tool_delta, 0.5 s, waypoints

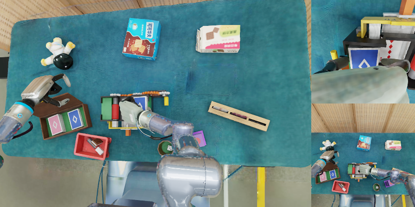R -220 814 62, 17 97 19, -98 17 -1, 67, tips -8 90 127, -19 150 140, -25 92 89, -46 87 89, -60 89 72. L -453 670 116, 74 67 -7, -1 12 99, 44, tips 28 92 118, 48 137 134, 43 85 81, 56 87 66, 71 88 55. Camera 906, -19 98 10, 98 19 0

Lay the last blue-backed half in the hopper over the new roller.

R489484469500500499498m500500500 L534472483514518533516t501499502i500505500
